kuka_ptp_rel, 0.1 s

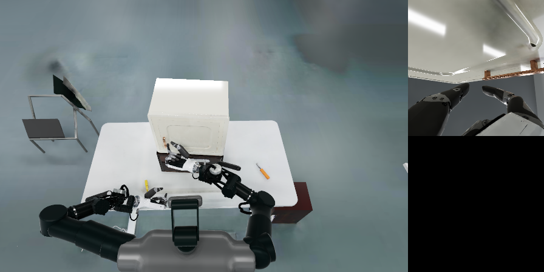R joints 54 -7 38 86 72 -20 -3, 455 115 348, 59 54 60, 5 72 -69, 16, tips 9 118 202, 7 162 209, -5 121 139, -23 127 137, -41 133 146. L joints -50 67 -9 -118 -118 29 4, 301 148 140, 84 -42 -34, -54 -52 -66, 28, tips 4 109 199, 6 166 204, 14 120 137, 31 123 129, 49 129 136. Camera -140 -47 1267, 57 0 -82, 2 -100 1

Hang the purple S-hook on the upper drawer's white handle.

R: PTP_REL {A1 -0.43, A2 -0.07, A3 -0.77, A4 0.59, A5 -3.51, A6 0.06, A7 0.38}
R: GRIP(14.1)
L: GRIP(32.1)
